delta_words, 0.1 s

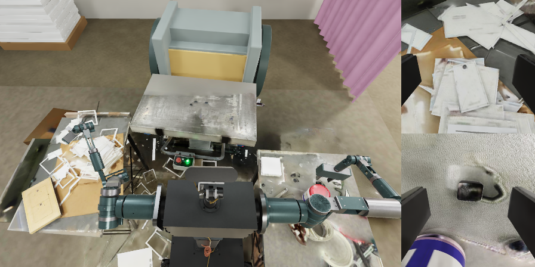R 745 1248 460, 0 100 2, 98 1 -21, 60. L -844 1139 728, -57 75 35, 52 0 85, 73. Camera 1320, -1 84 54, 100 1 0

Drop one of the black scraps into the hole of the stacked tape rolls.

R down 23 near 4 cw 3 close 11 L right 0 tipaway 0 open 1
